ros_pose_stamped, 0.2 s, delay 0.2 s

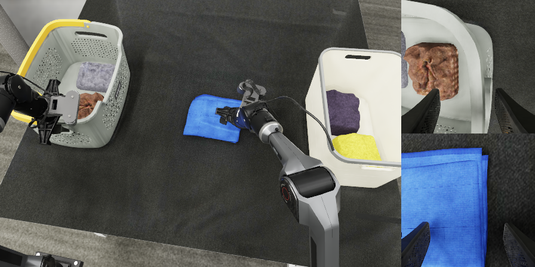R 517 -114 25, 43 13 -89, -8 -98 -19, 71. L 370 348 182, 27 -11 -96, -96 -6 -27, 51. Camera -15 -58 922, 46 6 -89, 12 -99 0
right_pose: {position: {x: 0.5167, y: -0.1141, z: 0.0249}, orientation: {x: -0.971, y: 0.062, z: -0.215, w: 0.083}}
right_gripper: {position: 0.0706}
left_pose: {position: {x: 0.3696, y: 0.3479, z: 0.1815}, orientation: {x: -0.714, y: 0.684, z: -0.138, w: 0.054}}
left_gripper: {position: 0.0508}

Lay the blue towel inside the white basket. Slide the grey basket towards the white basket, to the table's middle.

right_pose: {position: {x: 0.5149, y: -0.1179, z: 0.0133}, orientation: {x: -0.972, y: 0.064, z: -0.213, w: 0.081}}
right_gripper: {position: 0.0304}
left_pose: {position: {x: 0.3652, y: 0.3449, z: 0.1787}, orientation: {x: -0.713, y: 0.688, z: -0.128, w: 0.041}}
left_gripper: {position: 0.0101}
